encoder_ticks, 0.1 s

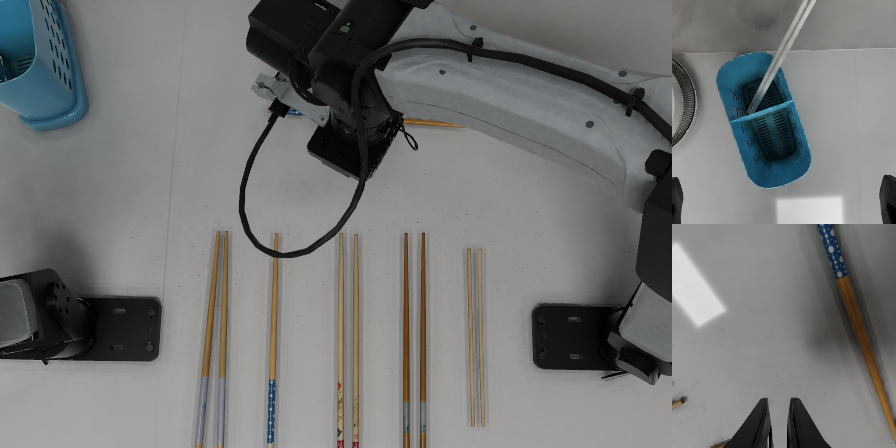R joints 57 111 85 -65 0 -5, 199 -11 66, 0 -1 -100, 88 -47 1, 11. L joints 12 78 98 -84 6 12, 278 352 294, 45 -2 -89, -2 -100 1, 98. Camera -2 6 712, 18 1 -98, 2 -100 -1
2691,3312,3019,1311,2051,1988,11,2188,2935,3162,1092,2121,2184,98

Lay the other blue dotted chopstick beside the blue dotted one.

2644,3359,3092,1287,2045,1788,11,2188,2935,3162,1092,2121,2184,98
